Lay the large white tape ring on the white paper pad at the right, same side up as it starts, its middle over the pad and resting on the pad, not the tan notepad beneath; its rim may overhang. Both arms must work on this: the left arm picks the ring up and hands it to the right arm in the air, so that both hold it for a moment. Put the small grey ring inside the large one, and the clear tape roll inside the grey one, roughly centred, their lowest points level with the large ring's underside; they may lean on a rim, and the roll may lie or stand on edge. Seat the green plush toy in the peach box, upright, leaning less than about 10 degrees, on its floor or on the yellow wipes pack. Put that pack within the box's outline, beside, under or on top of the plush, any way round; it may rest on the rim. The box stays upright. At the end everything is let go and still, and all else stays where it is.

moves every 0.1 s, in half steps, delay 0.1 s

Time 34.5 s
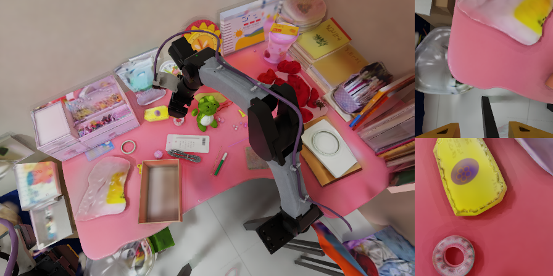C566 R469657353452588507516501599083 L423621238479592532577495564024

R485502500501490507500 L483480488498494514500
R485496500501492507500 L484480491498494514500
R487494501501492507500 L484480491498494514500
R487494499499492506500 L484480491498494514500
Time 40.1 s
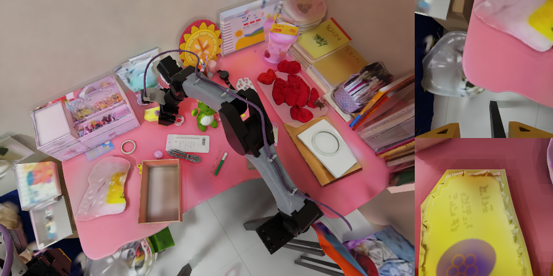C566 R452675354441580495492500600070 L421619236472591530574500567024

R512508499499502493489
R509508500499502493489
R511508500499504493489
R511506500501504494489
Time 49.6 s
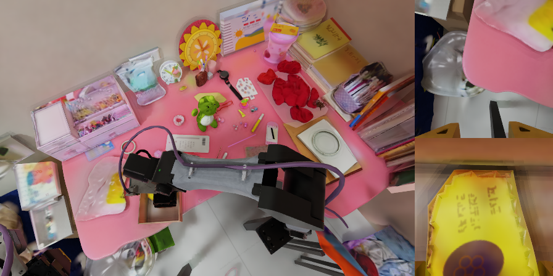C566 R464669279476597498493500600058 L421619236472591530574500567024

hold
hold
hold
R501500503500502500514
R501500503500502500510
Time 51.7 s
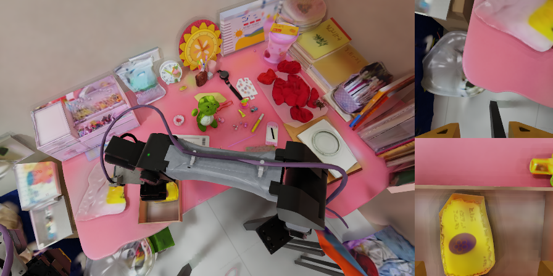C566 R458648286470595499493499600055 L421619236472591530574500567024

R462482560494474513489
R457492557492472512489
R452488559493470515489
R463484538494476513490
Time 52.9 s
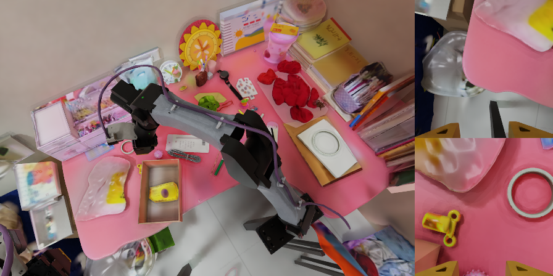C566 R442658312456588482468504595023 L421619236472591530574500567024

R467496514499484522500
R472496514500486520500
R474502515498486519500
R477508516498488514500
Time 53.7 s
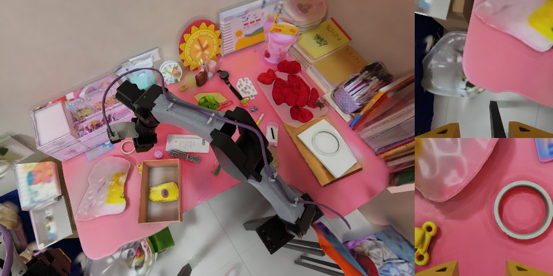C566 R439663315451584477462503592023 L421619236472591530574500567024

R482496512499490513500
R485494509500492511500
R486488507500494511500
R488486503500494511500
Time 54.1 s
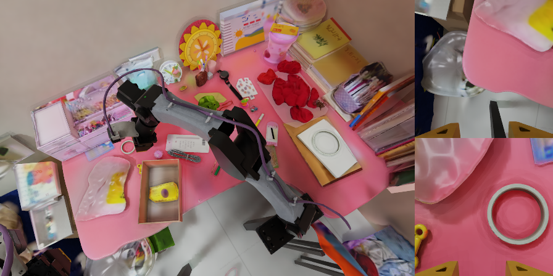C566 R438664316450584477461502592023 L421619236472591530574500567024

R488486503498494510500
R488486503499494508500
R489488504499494506500
R497496501
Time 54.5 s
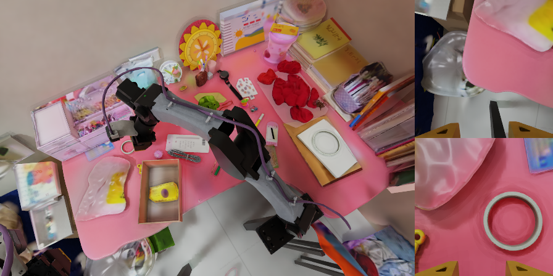C566 R436662317447581476459500591023 L421619236472591530574500567024

R503502497
R506506496
R506506496
R503504497
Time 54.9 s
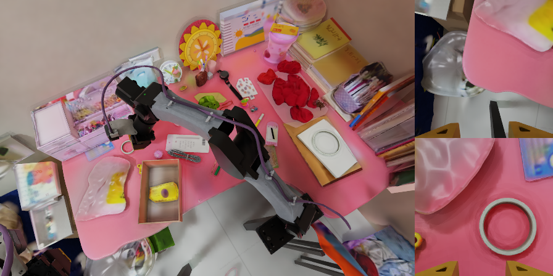C566 R436662317447581475457501590023 L421619236472591530574500567024

hold
hold
hold
hold
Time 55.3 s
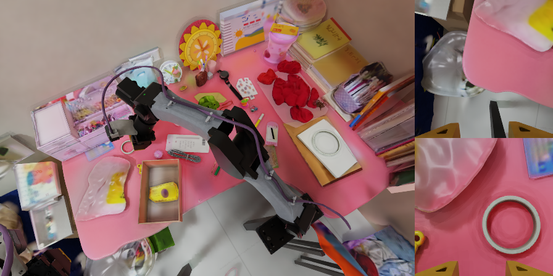C566 R436662316448581474457501590023 L421619236472591530574500567024

hold
R487514494503502493500
R476528489507502485500
R471542487509502480500
R475550482511504476500
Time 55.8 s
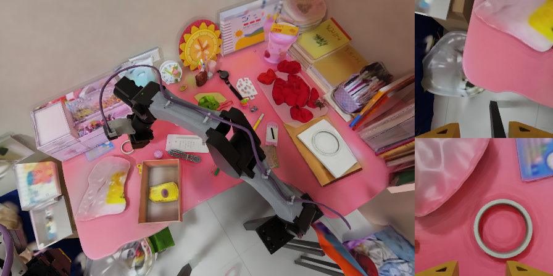C566 R433664318449582476457499590023 L421619236472591530574500567024

R484548477509504475500
R495532487506506481500
R502526496506506487500
R504524500504506491500
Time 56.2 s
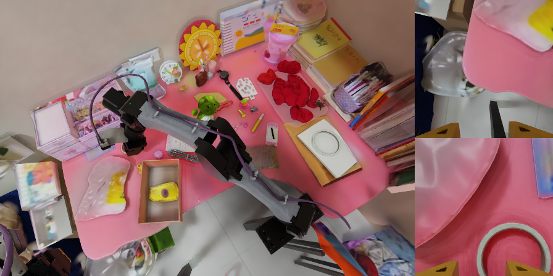C566 R429670314455586477456501590023 L421619236472591530574500567024

R500526500504506491500
R500530500504506491500
R500534500503506493500
R498530499504504495500
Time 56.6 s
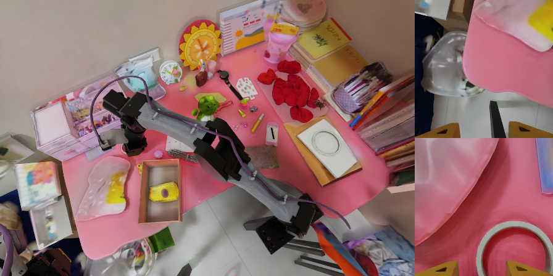C566 R430672314457587478457502590023 L421619236472591530574500567024

R495526498504504495500
R495524498504504495500
R495522498504504495500
R495518498505504498500
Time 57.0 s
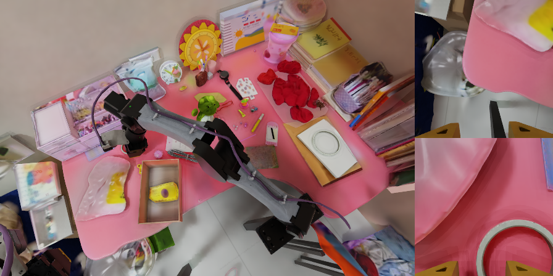C566 R430674314458588477458503590023 L421619236472591530574500567024

R494512499505504498500
R494512499505502498500
R496510500505502498500
R496508500505502498500
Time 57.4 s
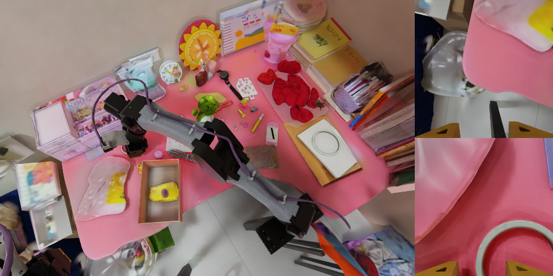C566 R430674314458588478458502591023 L421619236472591530574500567024

R497508501
R500508500
R502506501
R502504501
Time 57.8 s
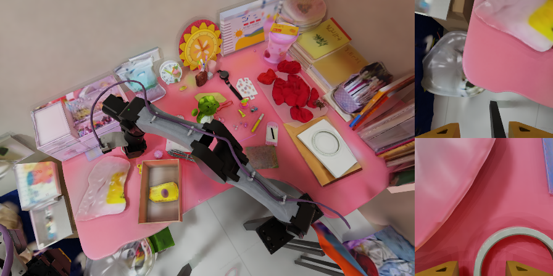C566 R429675314458589480459501591023 L421619236472591530574500567024

hold
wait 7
R503500499500500500494
R503500499500500500494
R503500499500500500490
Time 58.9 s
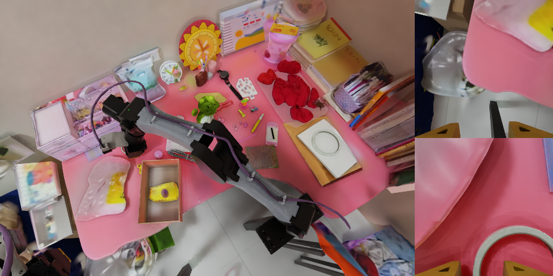C566 R429675314458589481459500591017 L421619236472591530574500567024

R503500499498500499491
R503500497498500499493
R505500498498500499495
R505500498499500497495
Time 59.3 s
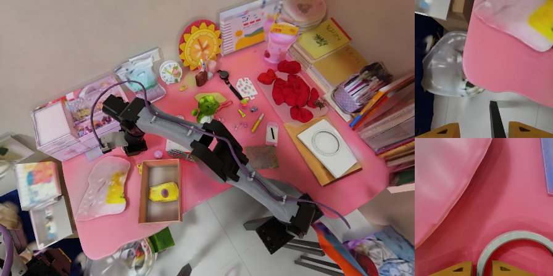C566 R429675314457588481459500591006 L421619236472591530574500567024

R505502498499500497495
R505500498499500497495
R505500498499500497504
R505486498 L509504515502506501500
R505470498 L517506530502512501500
R509440495 L528510545504520502510
R513412495 L533514559505524502510
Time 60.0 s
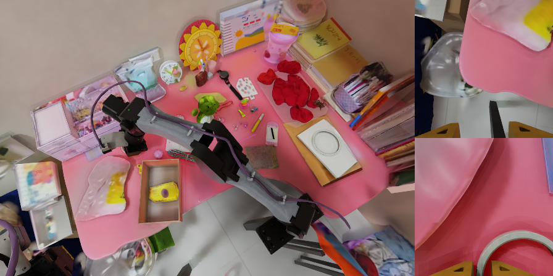C566 R430675313460589479459503591006 L423619239474591532578500562028

R504410500 L523514546505518502506
R510404502504502506500 L526512551507520503507
R522402499504504506500 L527512558509522504507
R538404499504510506500 L536514571509528504510
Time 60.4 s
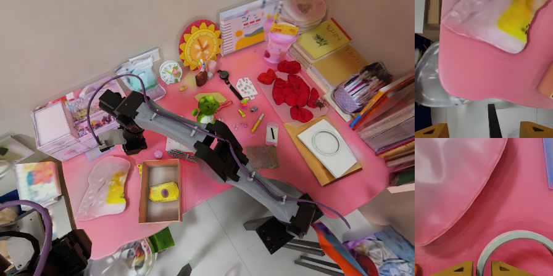C566 R432669312462590478459505591006 L429621247478590537586500552040

R543396502506512511500 L536514575511528505507
R543396512511516516500 L536516577511528505510
R536402527514520522500 L536518577509528504507
R544412533517524521500 L535518579509528504510
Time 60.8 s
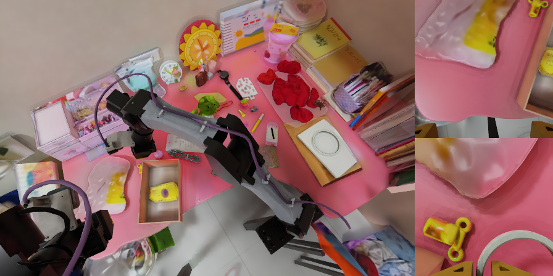C566 R444663308465591477464510593006 L436623258484589543593499536053

R552416532515526520500 L535516579511528505507
R554412531517526521500 L536516577512528503510
R554410531517526521500 L535514575512528503507
R534416531517522521500 L526510560510522502500
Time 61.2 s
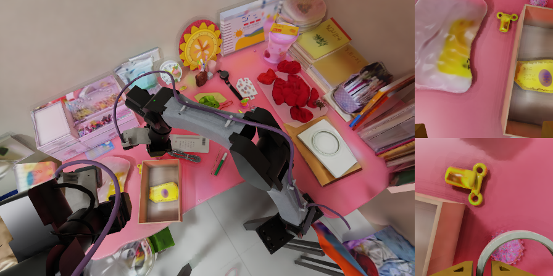C566 R457658308463591482475509596006 L441625268489587547597500523066

R537420530517522521500 L529510559511524500506
R544426528516522518500 L534510561511526500506
R546432525513522515500 L536510558509526500500
R551430527515524515500 L540510562512530499507
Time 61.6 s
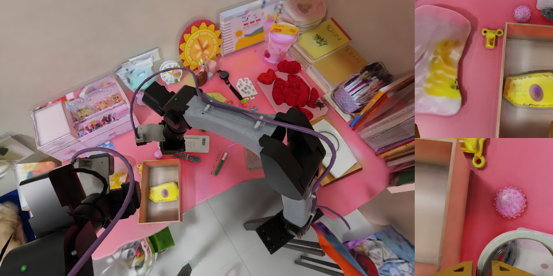C566 R468654309461591487485508599006 L445627275493587550599501514071

R557434525517524516500 L540506564512530499507
R556442523515522515500 L538502561513530499500
R557446525515524515500 L540500562514530498515
R558454528517524516500 L541494564516530498515
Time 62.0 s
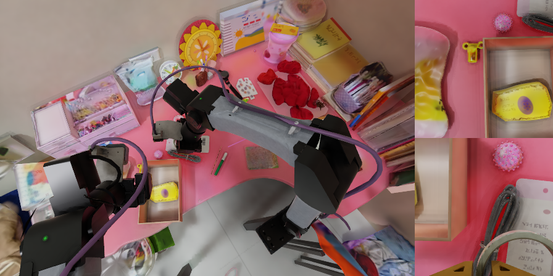C566 R479651309459591492496507600006 L449630282498586551600500504085

R564460524516524514500 L541492566516530498508
R566460525516524514500 L542490569516532498500
R567460528518524514500 L542486569516532498500
R569464527518524513500 L542486569518532499500
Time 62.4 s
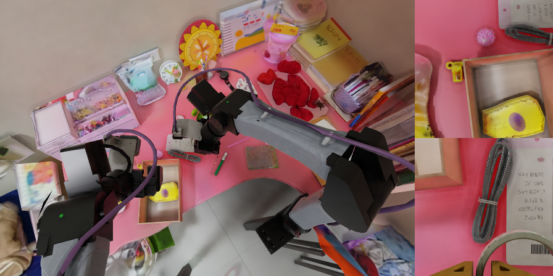C566 R493651309459591497508507599006 L453632289504585552600499493092

R545464527517518512500 L535484553516526498500
R543466526517518512500 L535486553516526498500
R553470524517518512500 L536486556515526496500
R572474519516522509500 L543488565515530496500
